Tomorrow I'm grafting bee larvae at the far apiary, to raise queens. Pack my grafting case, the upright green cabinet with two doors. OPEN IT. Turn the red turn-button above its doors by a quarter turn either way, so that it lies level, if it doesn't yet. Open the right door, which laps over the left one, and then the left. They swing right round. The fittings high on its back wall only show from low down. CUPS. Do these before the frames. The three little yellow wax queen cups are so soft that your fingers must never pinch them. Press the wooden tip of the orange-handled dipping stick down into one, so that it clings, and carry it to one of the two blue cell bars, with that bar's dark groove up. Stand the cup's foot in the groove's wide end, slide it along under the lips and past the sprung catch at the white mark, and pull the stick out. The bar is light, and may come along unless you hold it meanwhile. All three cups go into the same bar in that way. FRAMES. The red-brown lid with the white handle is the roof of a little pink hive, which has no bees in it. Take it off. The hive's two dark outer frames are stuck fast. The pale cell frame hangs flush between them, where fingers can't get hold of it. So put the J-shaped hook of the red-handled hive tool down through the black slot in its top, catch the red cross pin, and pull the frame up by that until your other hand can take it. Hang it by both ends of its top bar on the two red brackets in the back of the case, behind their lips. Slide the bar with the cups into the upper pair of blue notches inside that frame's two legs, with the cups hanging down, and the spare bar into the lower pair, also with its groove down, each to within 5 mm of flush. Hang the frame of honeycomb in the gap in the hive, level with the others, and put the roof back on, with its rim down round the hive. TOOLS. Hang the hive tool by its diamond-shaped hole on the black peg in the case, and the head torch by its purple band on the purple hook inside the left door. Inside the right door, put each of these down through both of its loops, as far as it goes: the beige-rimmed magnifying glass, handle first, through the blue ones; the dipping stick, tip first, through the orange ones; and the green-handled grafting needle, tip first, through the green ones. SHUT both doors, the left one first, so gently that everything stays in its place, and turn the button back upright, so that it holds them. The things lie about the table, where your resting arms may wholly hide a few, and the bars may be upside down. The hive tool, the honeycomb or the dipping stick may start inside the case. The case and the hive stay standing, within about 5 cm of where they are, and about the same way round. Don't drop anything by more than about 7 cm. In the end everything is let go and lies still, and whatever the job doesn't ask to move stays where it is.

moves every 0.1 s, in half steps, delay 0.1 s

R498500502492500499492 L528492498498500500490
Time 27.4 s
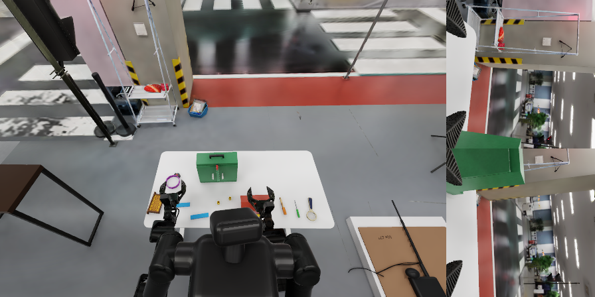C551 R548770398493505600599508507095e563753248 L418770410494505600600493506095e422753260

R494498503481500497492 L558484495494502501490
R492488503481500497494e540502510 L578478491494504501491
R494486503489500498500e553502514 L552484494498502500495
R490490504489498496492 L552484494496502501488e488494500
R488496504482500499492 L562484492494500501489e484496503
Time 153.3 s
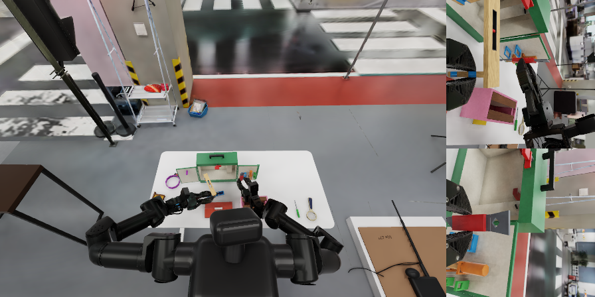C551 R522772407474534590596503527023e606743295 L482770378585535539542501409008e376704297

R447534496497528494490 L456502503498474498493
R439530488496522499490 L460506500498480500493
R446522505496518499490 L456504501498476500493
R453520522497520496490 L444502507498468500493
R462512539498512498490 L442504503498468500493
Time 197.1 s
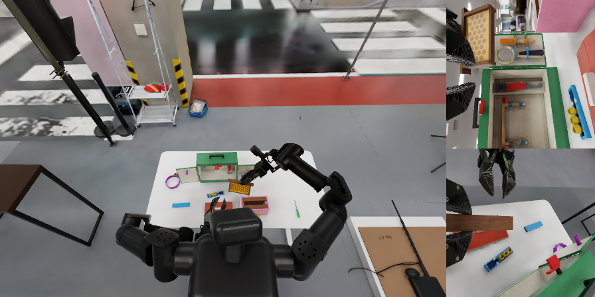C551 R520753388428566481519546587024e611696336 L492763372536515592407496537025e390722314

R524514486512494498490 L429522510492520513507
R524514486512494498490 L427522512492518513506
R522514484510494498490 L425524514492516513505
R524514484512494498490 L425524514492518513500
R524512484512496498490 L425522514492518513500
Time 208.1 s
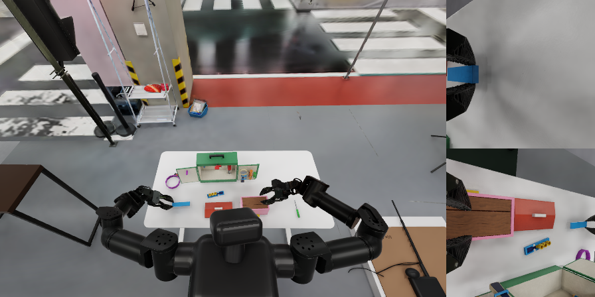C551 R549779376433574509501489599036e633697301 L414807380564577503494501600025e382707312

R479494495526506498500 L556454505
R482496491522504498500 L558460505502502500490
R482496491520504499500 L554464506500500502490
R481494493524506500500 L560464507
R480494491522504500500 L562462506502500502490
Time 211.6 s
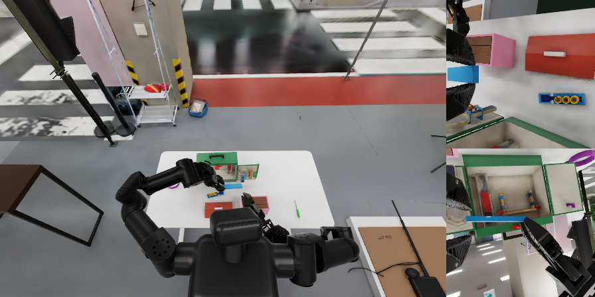C551 R523761376454497589517402506036e622725299 L499759386550586507486500599025e401697341

R493500497506500501500 L516492501
R495502497 L512492502
R497504496 L507494503
R499504496 L504498501
R497504496
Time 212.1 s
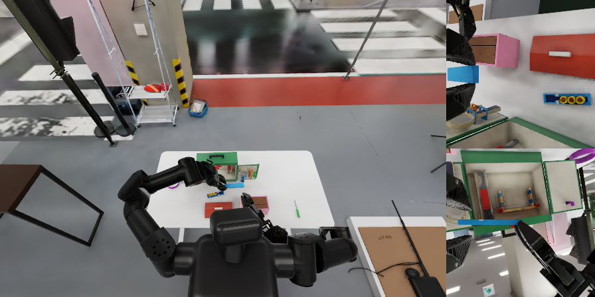C551 R522761376454494589518402503036e621727299 L501758387550586508485500599025e403697342

R497502496
hold
hold
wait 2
R487498520500500500489
R478496538502500500489
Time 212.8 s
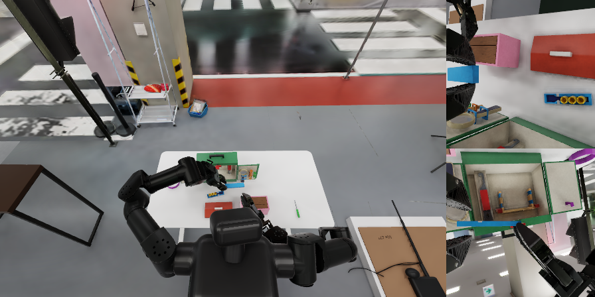C551 R521762376454495589517402503035e621727300 L501758387551586508485500599025e403697343

R479490544504502499492
R484494537
R488496526
R492496524
R493498521
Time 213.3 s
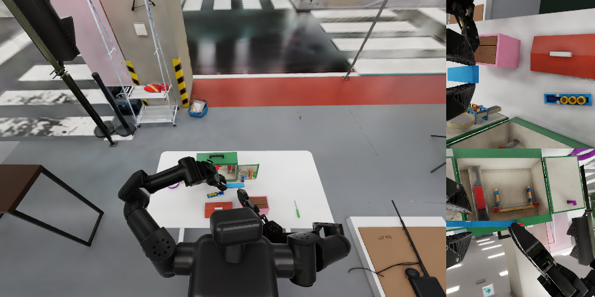C551 R517761384455494589517402502026e617730304 L501758387551586507485500599025e403697343

R493496519
R495496517
R493496517
R493496517
R494496515
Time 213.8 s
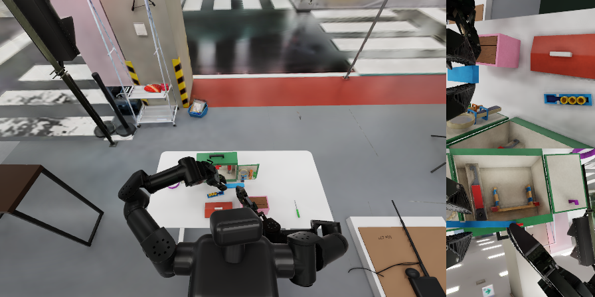C551 R515761388455494589517401502026e615731307 L501758387551586507485500599025e403697343

R498496511500500500474
R501498506500500500474
R501498504500500502482
R500498502500500500492
R500498502500500500492
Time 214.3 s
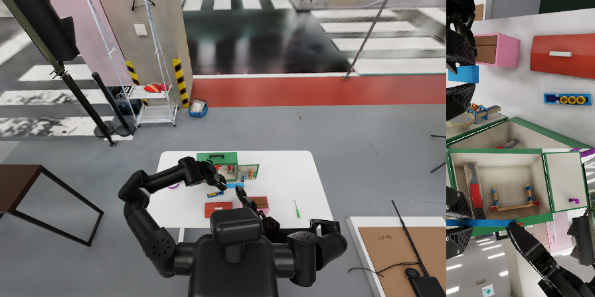C551 R514760389455494589518402502009e615731307 L501758387551586508485500599026e403697343

R500498502500500500492
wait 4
L500500500500500502504
hold
hold
hold
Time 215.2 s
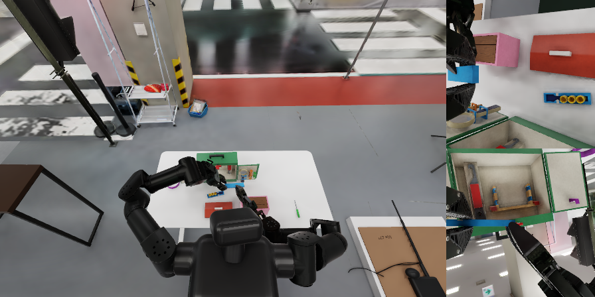C551 R514760389455494589517402502009e615731307 L501758387550586508485500599026e403697343

hold
L500500498498500500514
L500500498498500500513
L500500500500500500510
L497500505
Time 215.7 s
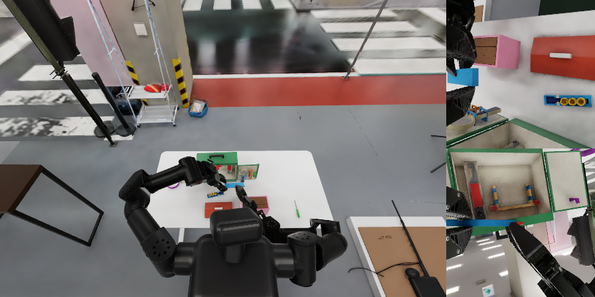C551 R514760389455494589518402502009e615731307 L502758386550586507486501599036e404697343

L497500505
hold
hold
L498500502500500500506
L500500500500500500506
L491486497500500500505
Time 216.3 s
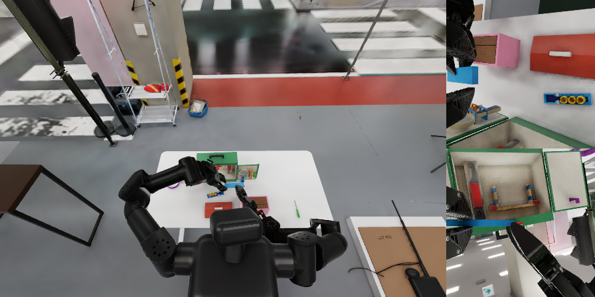C551 R514760389455494589518402502010e615731307 L501758387550586507485500599040e403696343

L483472497
L473450498
L467438497
L465434500
R495506505 L480460499e484464488
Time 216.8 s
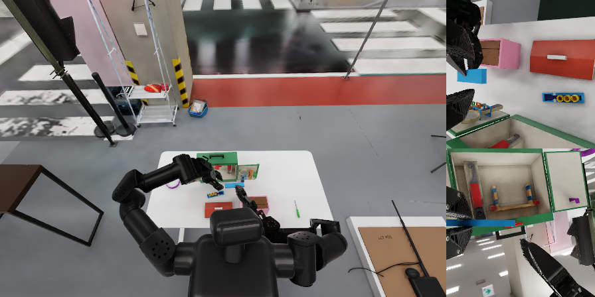C551 R514760389455494589518402502010e614731308 L496748385550586507485501599043e400692341

R488510512500500498492 L494486501e493476495
R468520527499500494492
R456526540499500492492
R450528543499500494492
R452532544499500492492
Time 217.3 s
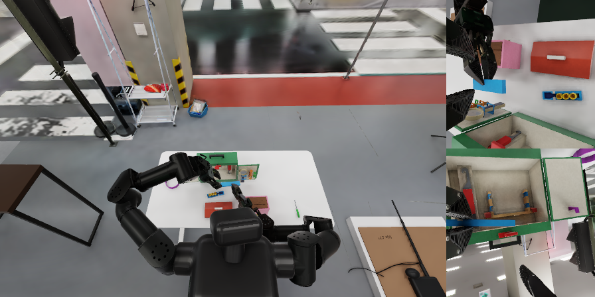C551 R507765395454497589514401504010e608735312 L494745385550586507486500599043e398687339

R451532546499500492492
R453530546499502492492
R453530546499502492492 Le498486498
R451528546499500492492 Le498486498
R453530546499500492492 L496500503
